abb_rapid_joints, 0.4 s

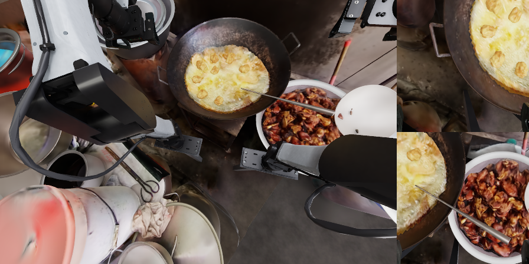R joints -14 76 99 -84 -5 -10, 272 -242 556, 49 -3 -87, -4 -100 1, 98. L joints 31 76 92 -84 9 17, 240 304 521, 40 5 -91, 20 -98 4, 98. Camera -84 4 798, 26 19 -95, 24 -96 -12
T_ROB_R: MoveAbsJ [-13.6,76.0,98.7,-83.9,-5.0,-10.2], vmax, fine, tool0;
T_ROB_R: g_MoveTo 98.2;
T_ROB_L: MoveAbsJ [30.9,75.8,92.1,-84.3,9.4,16.9], vmax, fine, tool0;
T_ROB_L: g_MoveTo 98.2;

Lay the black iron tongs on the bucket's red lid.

T_ROB_L: MoveAbsJ [42.0,77.7,89.5,-83.5,12.4,23.3], vmax, fine, tool0;
